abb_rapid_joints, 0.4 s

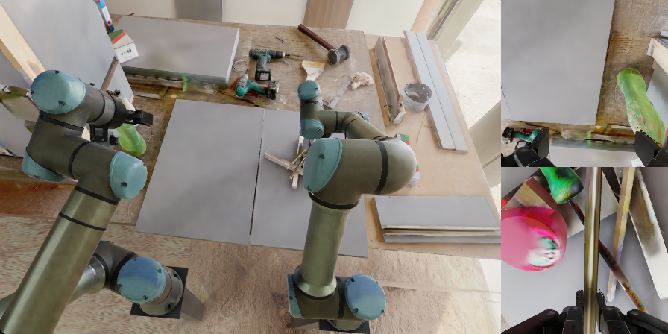R joints 91 -60 96 -129 -110 31, 639 -251 136, 6 -33 -94, 51 82 -26, 14. L joints 72 -127 112 -105 -82 -16, 375 365 505, 50 -1 -86, -1 100 -2, 88. Camera -127 18 1151, 51 1 -86, 7 -100 2
T_ROB_R: MoveAbsJ [91.1,-60.0,96.2,-129.5,-110.0,31.3], vmax, fine, tool0;
T_ROB_R: g_MoveTo 13.9;
T_ROB_L: MoveAbsJ [72.4,-127.3,111.9,-104.5,-82.1,-15.8], vmax, fine, tool0;
T_ROB_L: g_MoveTo 87.6;

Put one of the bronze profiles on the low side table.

T_ROB_R: MoveAbsJ [90.2,-64.0,93.6,-123.2,-109.9,30.5], vmax, fine, tool0;
T_ROB_R: g_MoveTo 0.2;
